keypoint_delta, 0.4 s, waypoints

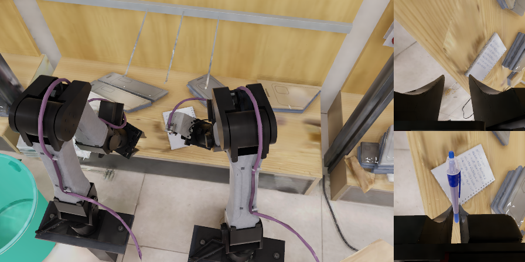R -4 938 554, -56 69 46, 25 -39 89, 9. L -181 943 535, 13 83 54, 49 -52 70, 43. Camera 1012, 0 85 52, 100 0 0

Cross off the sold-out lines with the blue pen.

R498484491564536496550541481 L501493505509493503501500502
